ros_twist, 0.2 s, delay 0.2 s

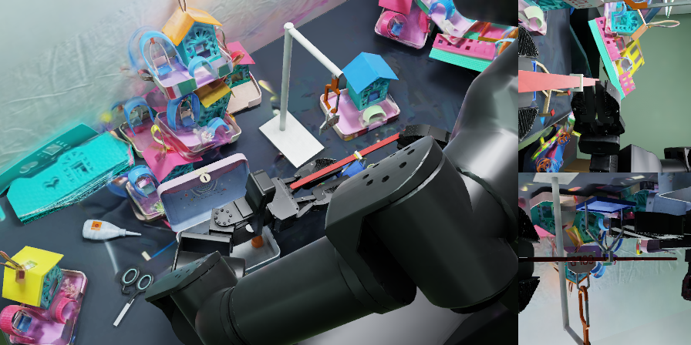R 182 -115 166, 88 47 6, -3 -8 100, 4. L 225 16 133, -26 -96 -9, -97 26 1, 13. Camera -22 469 1084, 33 -33 -89, -70 -71 0

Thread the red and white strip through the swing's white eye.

right_twist: {linear: {x: 0.000, y: 0.000, z: 0.000}, angular: {x: 0.00, y: 0.00, z: 0.00}}
right_gripper: {position: 0.000}
left_twist: {linear: {x: -0.001, y: -0.002, z: 0.000}, angular: {x: 0.00, y: 0.00, z: 0.00}}
left_gripper: {position: 0.020}
